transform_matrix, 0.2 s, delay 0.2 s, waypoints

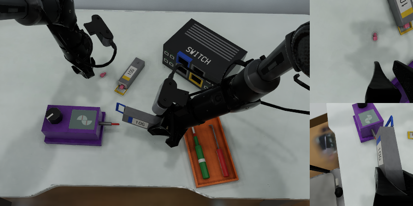R 278 -8 88, 3 71 -70, 94 -26 -23, 24. L 446 175 79, 6 -6 -100, -85 -52 -2, 28. Camera 1 0 707, 48 -1 -88, 0 -100 1
right matrix: 0.346 0.938 0.034 0.278 0.648 -0.265 0.714 -0.008 0.679 -0.225 -0.699 0.088; gripper: 0.024
left matrix: 0.517 -0.854 0.060 0.446 -0.852 -0.520 -0.057 0.175 0.080 -0.022 -0.997 0.079; gripper: 0.028

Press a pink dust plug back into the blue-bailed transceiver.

right matrix: 0.565 0.825 0.021 0.278 0.557 -0.401 0.728 -0.024 0.609 -0.400 -0.685 0.094; gripper: 0.000
left matrix: 0.645 -0.762 0.066 0.471 -0.757 -0.648 -0.084 0.150 0.107 0.004 -0.994 0.054; gripper: 0.027
